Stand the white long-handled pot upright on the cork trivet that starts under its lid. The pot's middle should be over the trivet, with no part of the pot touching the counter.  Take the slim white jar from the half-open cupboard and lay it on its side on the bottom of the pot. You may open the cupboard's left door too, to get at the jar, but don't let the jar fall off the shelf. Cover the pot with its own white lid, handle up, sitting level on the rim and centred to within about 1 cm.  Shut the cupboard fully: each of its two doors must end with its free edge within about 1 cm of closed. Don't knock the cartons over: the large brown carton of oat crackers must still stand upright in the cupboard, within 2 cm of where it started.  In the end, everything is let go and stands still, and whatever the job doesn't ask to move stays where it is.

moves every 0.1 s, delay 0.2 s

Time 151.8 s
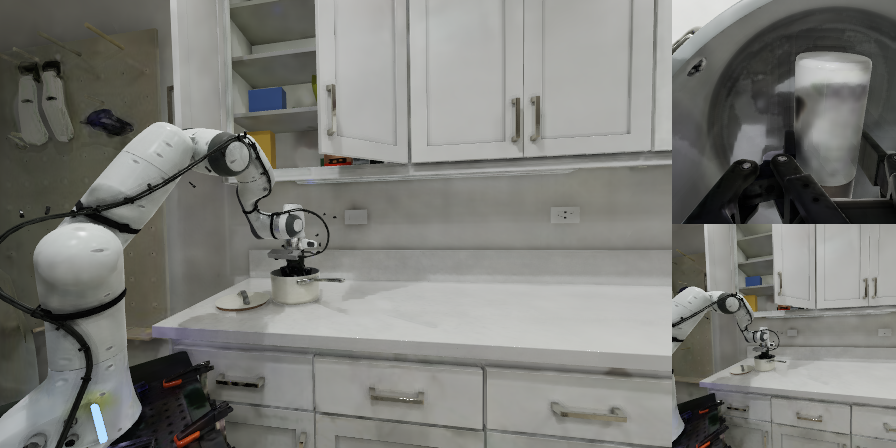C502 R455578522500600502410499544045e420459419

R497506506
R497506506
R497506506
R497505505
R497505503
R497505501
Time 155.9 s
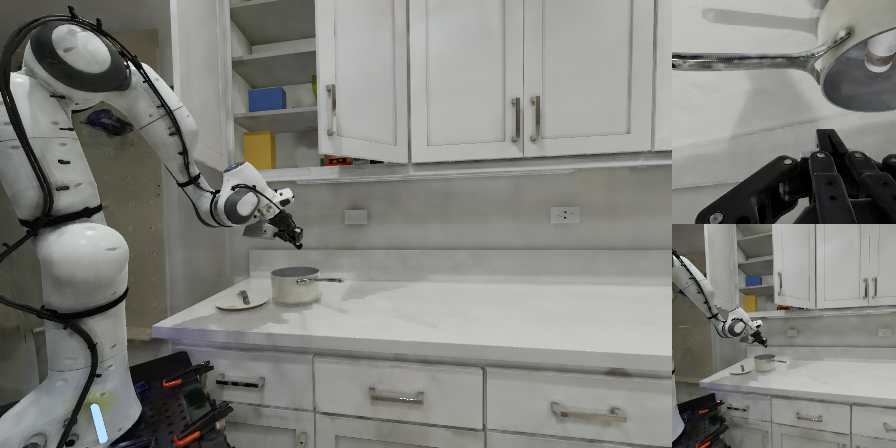C502 R467526485543571557420499561000e381433371

R531449458510495491500
R532449462509495491500
R533448464509494491500
R535445466509494490500
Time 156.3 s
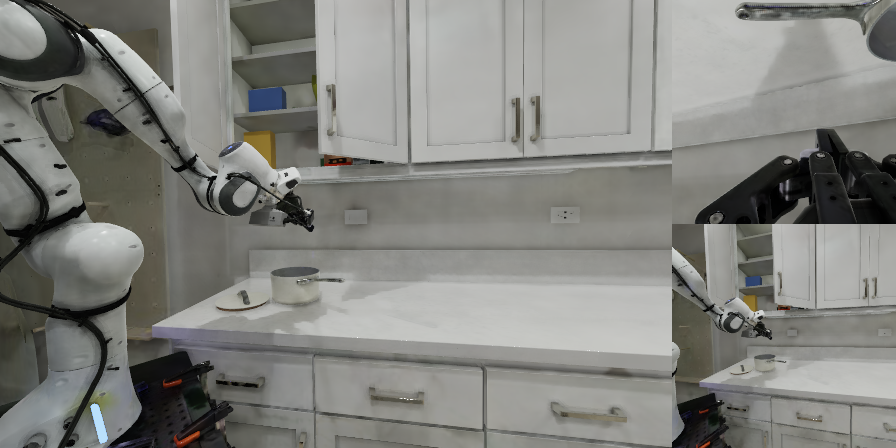C502 R479510470548560564421498561000e381436351

R536444466508494490500
R537443467508494490500
R536439469508493491500
R535435472508492490500
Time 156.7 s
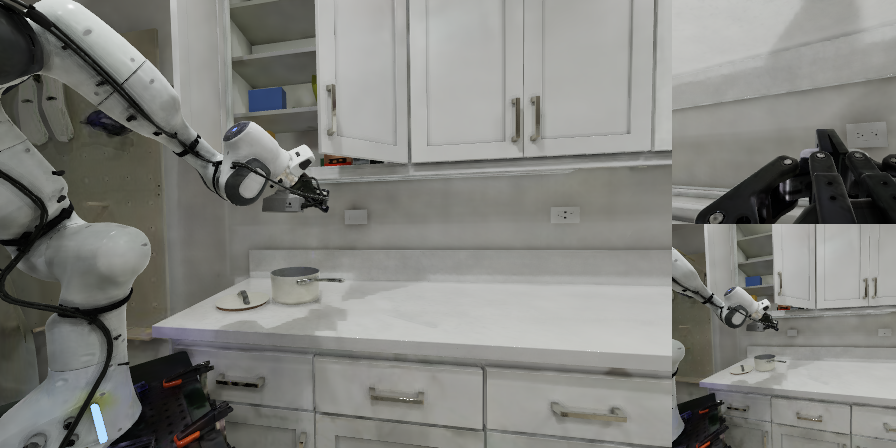C502 R492494458551548572420497559000e386443335

R528428481508490490500
R522422489508489490500
R510418503507487491500
R501415513506486492500
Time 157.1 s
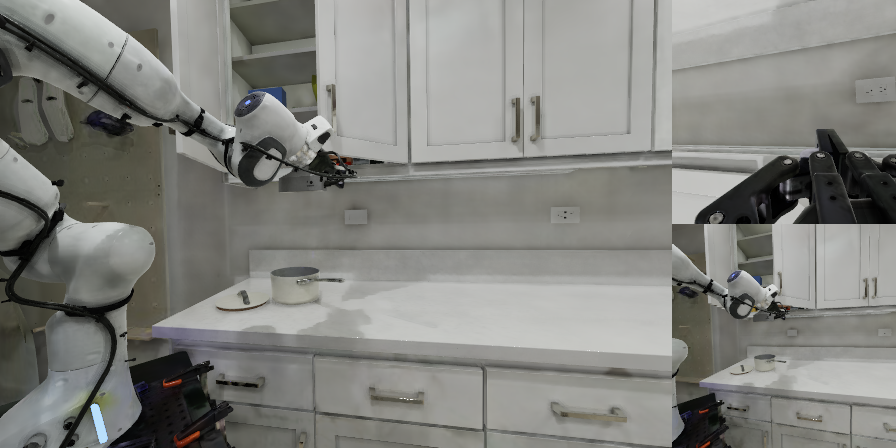C502 R504476449550536579416496555000e392452322

R491434526504489492500
R484452534503492493500
R479468540502495493500
R482478532500497494500
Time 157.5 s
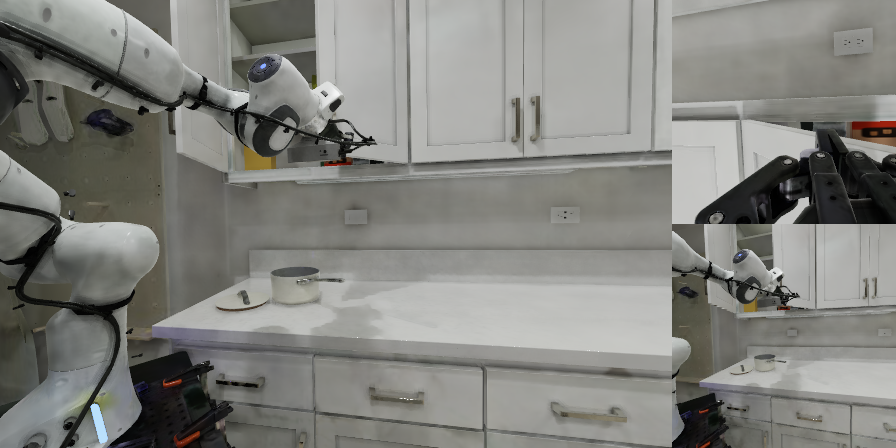C502 R504455452541527587410495544000e399459316

R483483532501500495500
R483487535501502495500
R480490541501503496500
R480493539501503497500
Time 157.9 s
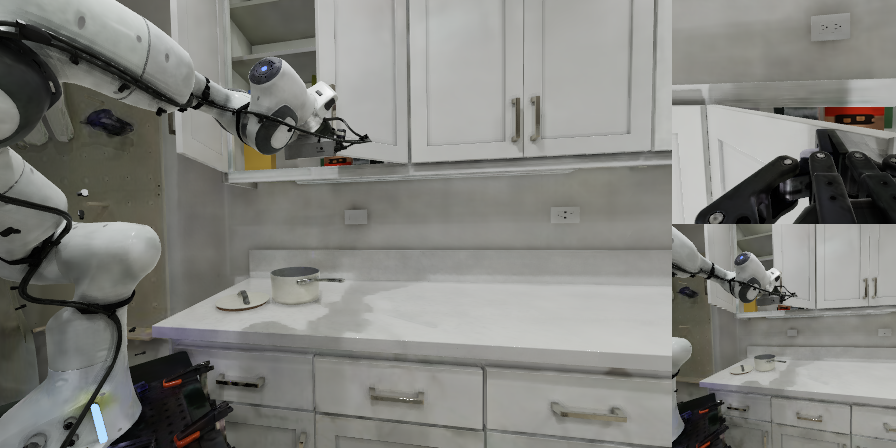C502 R498450461537523590408497539000e404458319

R479494543501503497500
R480495545501503497500
R480495548500503497500
R483496541500503498500
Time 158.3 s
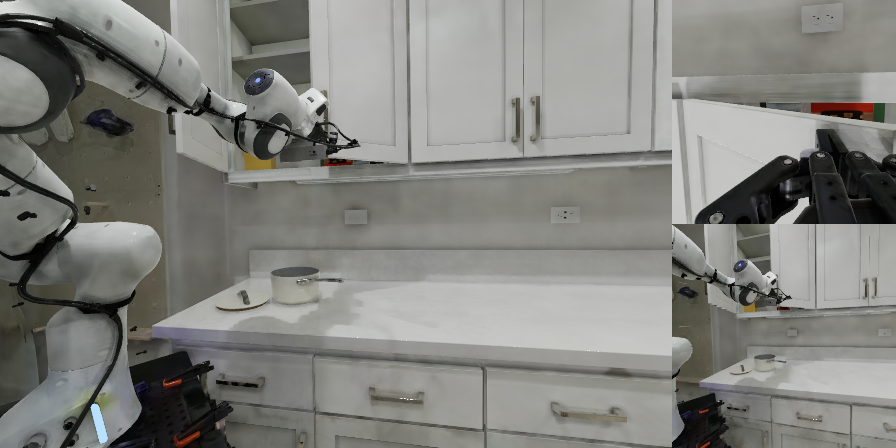C502 R493449472537521590408498539000e404453325

R485496544500503498500
R488495547500503498500
R489493551500502498500
R492492545500502498500
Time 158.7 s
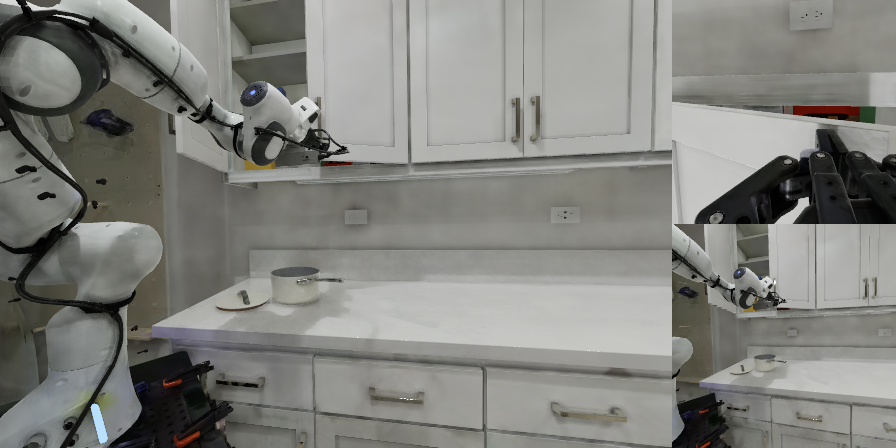C502 R487449483538521590408498539000e405447333

R492492550500502497500
R493492555500502497500
R494492558500502497500
R496492551500502497500
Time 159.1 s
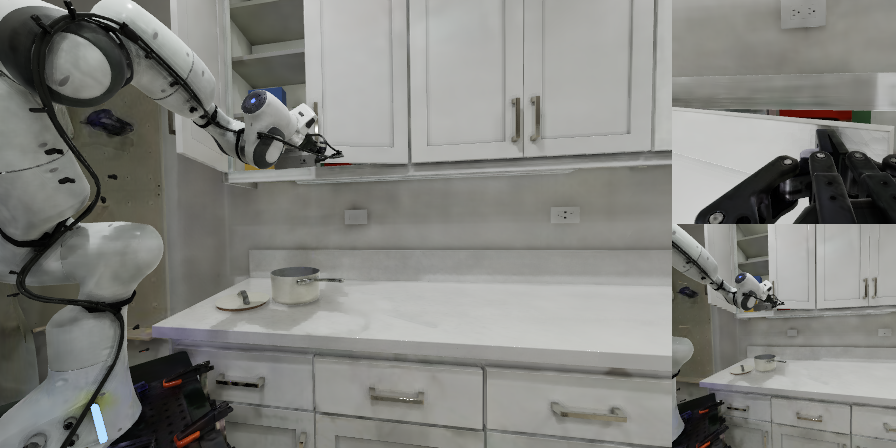C502 R484450493538521590408498539000e405443342

R499492546500502497500
R502491540501503497500
R504491534501503498500
R504490529501503498500
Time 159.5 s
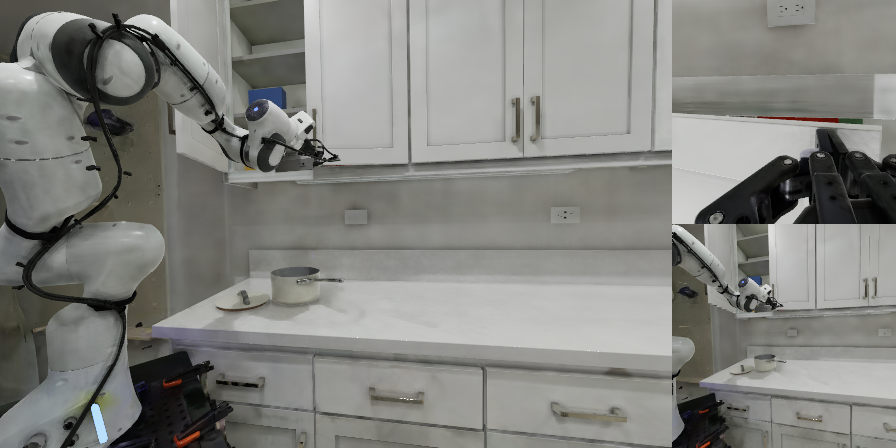C502 R482450506537522590408498539000e407439353

R503490525501502498500
R502490522501502497500
R502491519501502497500
R501491517502502498500
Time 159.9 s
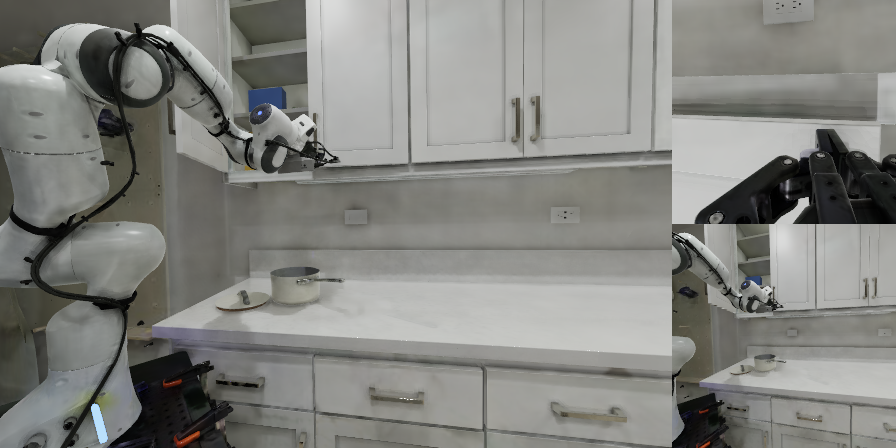C502 R483450513538522590408498539000e408438361

R501491517502502498500
R500491517502502498500
R500491514501502497500
R499491511501502497500
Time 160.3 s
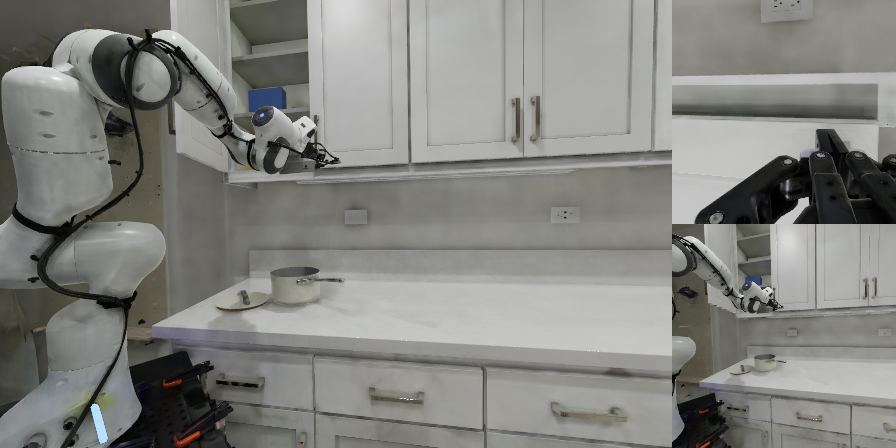C502 R483450517538522590408498539000e409438364

R500491508501502498500
R500491507502502498500
R499492506502502498500
R499492506501502498500
